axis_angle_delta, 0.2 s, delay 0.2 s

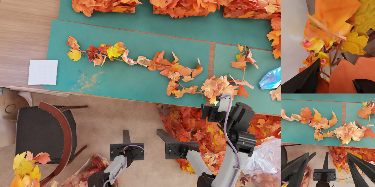R 275 -222 304, 46 -1 -89, -3 -100 -1, 90. L -115 577 263, -9 28 -95, 95 -28 -17, 40. Camera 295 197 1098, 5 -10 -99, 0 -100 10

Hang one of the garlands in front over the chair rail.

right position: 0.0 0.0 0.0
left position: 0.0 0.1 -7.9; rotation: -0.95 -0.29 0.05 11.8; gripper: 3.5
